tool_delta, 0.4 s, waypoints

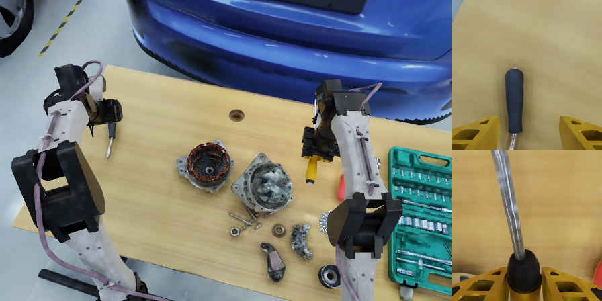R 247 744 386, -1 100 1, 97 1 -25, 22. L -348 720 514, -3 84 54, 99 -5 14, 44. Camera 824, 0 88 48, 100 0 0

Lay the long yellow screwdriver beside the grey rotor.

R501500513499496502478 L475486525507492500499
